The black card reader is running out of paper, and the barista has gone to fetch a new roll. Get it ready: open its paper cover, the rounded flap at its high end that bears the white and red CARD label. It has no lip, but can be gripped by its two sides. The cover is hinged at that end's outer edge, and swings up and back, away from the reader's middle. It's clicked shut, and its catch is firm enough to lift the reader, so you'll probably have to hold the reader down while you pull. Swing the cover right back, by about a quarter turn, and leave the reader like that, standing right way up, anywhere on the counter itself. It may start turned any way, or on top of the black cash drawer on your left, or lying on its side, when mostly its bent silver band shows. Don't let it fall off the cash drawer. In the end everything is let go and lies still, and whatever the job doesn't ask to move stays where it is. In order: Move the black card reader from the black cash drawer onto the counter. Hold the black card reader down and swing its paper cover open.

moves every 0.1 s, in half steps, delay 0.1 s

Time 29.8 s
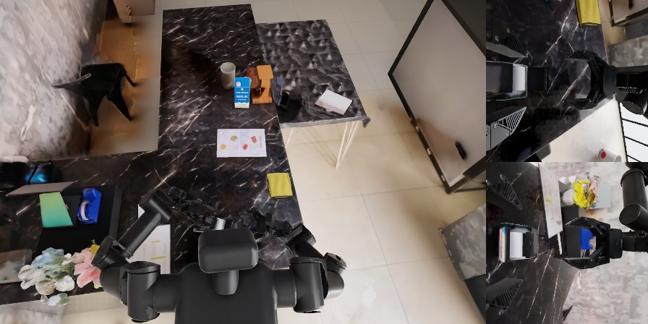C559 R491850375403519517517500599099e583792304 L469840378566574488483499401081e390780309

L500498500500500500516
L499498502500500500506
hold
hold
hold
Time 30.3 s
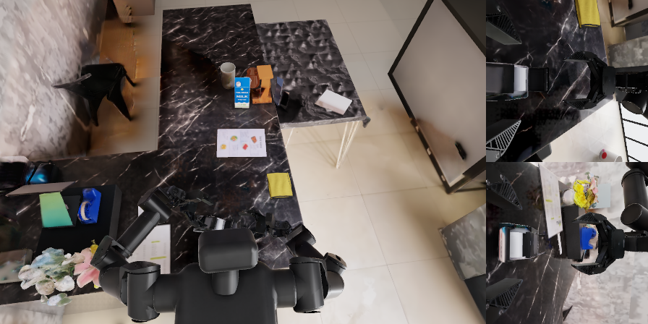C559 R491850375403519517517500599099e583792304 L469839379566575488483499401104e389780309

hold
hold
hold
hold
hold
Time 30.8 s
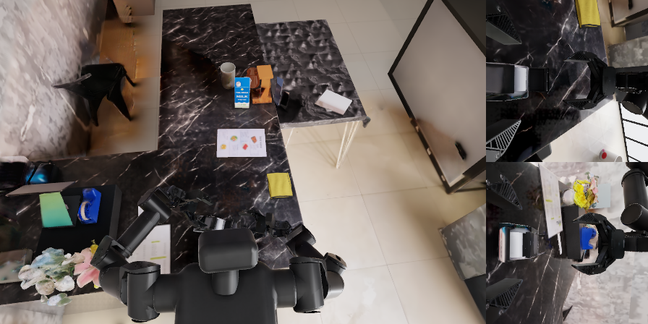C559 R491850375403519517517500599099e583792304 L469839379566575488483499401104e389780309

hold
hold
hold
hold
hold
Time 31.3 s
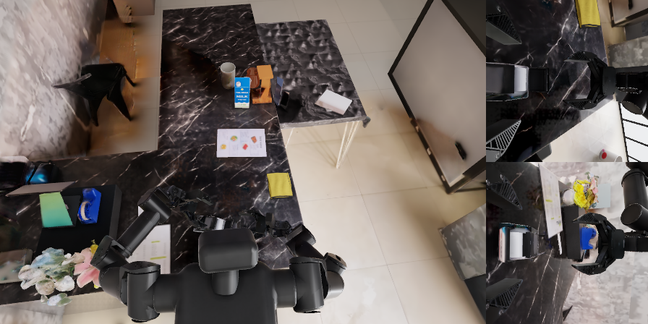C559 R491850375403519517517500599099e583792304 L469839379566575488483499401104e389780309

done
